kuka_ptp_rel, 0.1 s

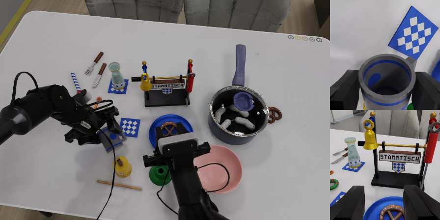R joints 49 104 -43 36 -48 -18, 371 -10 146, 90 37 -24, 37 -93 -3, 36. L joints -7 109 -72 -25 50 -24, 373 166 64, 12 -34 -93, 49 -80 35, 50. Camera 116 -37 698, 49 7 -87, 14 -99 0

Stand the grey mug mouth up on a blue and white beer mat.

R: PTP_REL {A1 0.34, A2 -0.80, A3 0.71, A4 -0.14, A5 0.17, A6 0.26}
R: GRIP(34.8)
L: PTP_REL {A1 -1.46, A2 -1.13, A3 1.30, A4 2.77, A5 -3.41, A6 -0.80}
L: GRIP(8.2)
